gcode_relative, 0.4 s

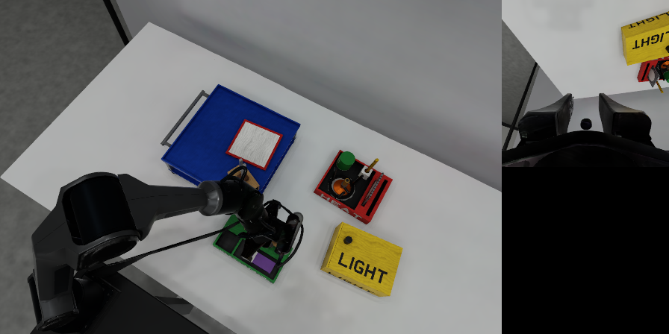R 262 -361 305, 54 -11 -84, 22 97 1, 33. L 311 32 66, 0 -34 -94, 100 2 -1, 8. Camera 167 1 835, 34 20 -92, 52 -86 0

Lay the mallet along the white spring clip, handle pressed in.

T1 G91 G1 X0.0 Y0.0 Z0.0 A0.0 B0.0 C0.0 S33.6
T2 G91 G1 X-0.6 Y0.4 Z0.3 A0.0 B0.0 C0.0 S0.0
